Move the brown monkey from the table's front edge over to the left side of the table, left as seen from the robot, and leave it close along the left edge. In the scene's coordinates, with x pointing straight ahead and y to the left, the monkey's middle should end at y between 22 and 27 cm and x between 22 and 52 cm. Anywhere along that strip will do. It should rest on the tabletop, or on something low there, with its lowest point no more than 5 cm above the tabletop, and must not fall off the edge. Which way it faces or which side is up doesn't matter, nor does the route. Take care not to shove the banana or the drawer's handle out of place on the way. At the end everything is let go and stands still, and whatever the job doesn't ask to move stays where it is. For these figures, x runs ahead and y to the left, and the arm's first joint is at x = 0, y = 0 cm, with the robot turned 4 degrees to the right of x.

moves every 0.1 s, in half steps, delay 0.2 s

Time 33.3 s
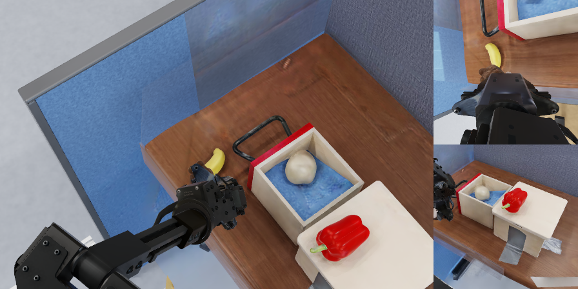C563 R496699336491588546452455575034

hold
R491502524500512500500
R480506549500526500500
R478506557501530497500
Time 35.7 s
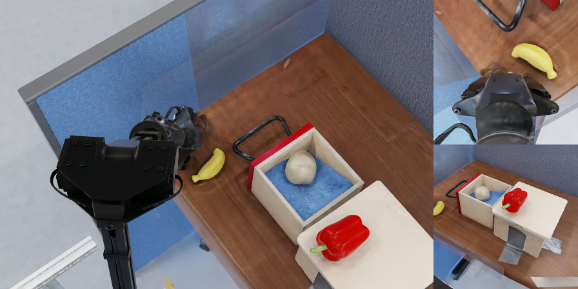C563 R488711364524588542512455589055

R497472488
R498442490
R499420494
R500412496
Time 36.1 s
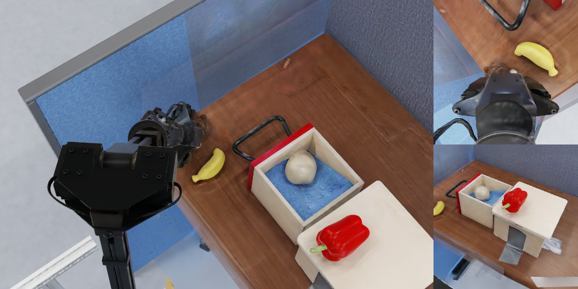C563 R488707364522588542511455588055

R499412498
R500444504
R498480505
hold
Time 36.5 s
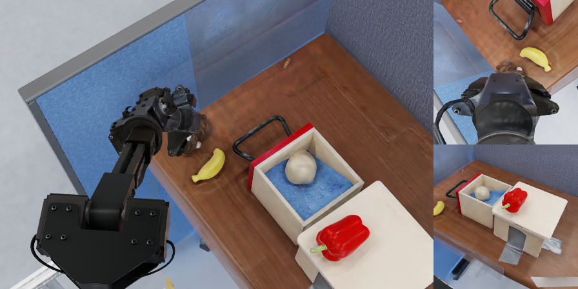C563 R488692362522588542512455589055

R499504498
R499504498
hold
hold
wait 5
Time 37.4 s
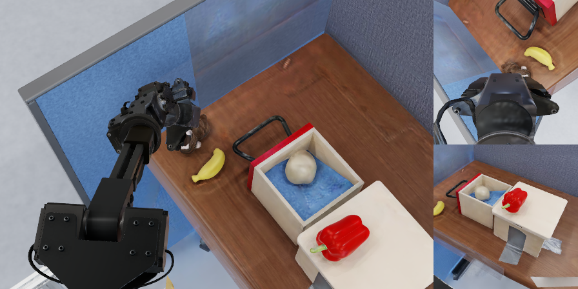C563 R488690363522588543512454588055

hold
hold
hold
hold
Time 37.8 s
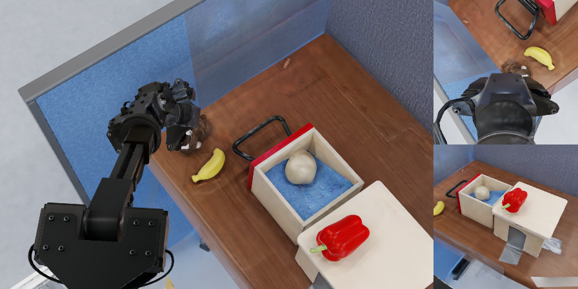C563 R488690363522588543512454588055

done
